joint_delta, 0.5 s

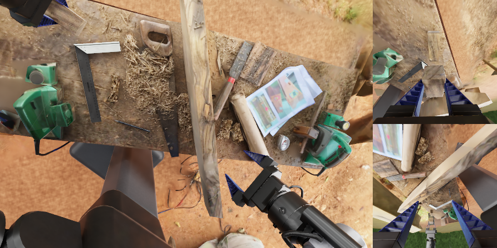R joints -91 -72 72 -114 -109 68 51, 321 -95 279, -5 28 -96, -98 -18 0, 86. L joints -6 93 -25 -75 117 65 12, 265 514 138, 4 -21 -98, 98 18 0, 46. Camera 343 301 811, -7 -34 -94, 72 -67 19

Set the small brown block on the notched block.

R500500499501500501501501 L455439486615470540570486
